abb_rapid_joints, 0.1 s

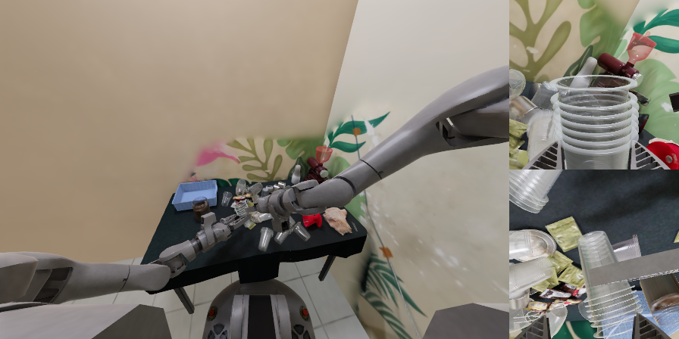R joints 43 -36 -148 -133 -61 -21 35, 367 25 209, 58 44 -69, -48 86 15, 71. L joints 36 59 97 -88 -89 -41 -22, 393 76 128, 69 -71 -10, -60 -65 47, 57. Base. Camera -117 25 698, 86 0 -50, 0 -100 0
T_ROB_R: MoveAbsJ [43.3,-35.6,-148.1,-133.1,-60.8,-21.5,35.4], vmax, fine, tool0;
T_ROB_R: g_MoveTo 70.8;
T_ROB_L: MoveAbsJ [35.8,59.1,96.7,-88.2,-89.2,-41.3,-22.5], vmax, fine, tool0;
T_ROB_L: g_MoveTo 56.5;
Set_base [0.0,0.0,0.0];

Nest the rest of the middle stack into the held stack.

T_ROB_R: MoveAbsJ [41.7,-34.1,-141.9,-133.9,-48.1,-21.3,42.4], vmax, fine, tool0;
T_ROB_R: g_MoveTo 64.4;
T_ROB_L: g_MoveTo 55.2;
Set_base [-0.1,-0.2,0.0];
